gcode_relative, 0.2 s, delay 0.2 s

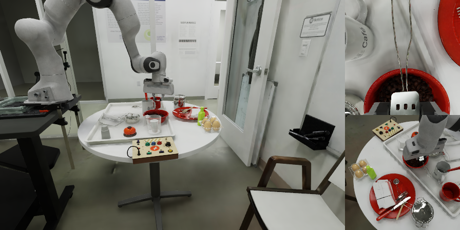R 556 58 140, -7 -10 -99, 90 -43 -2, 28. Camera 441 -1025 441, 18 92 -35, 98 -19 0

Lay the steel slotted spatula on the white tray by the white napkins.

G91 G1 X-26.0 Y2.9 Z6.4 A0.1 B-0.2 C3.0 S0.0
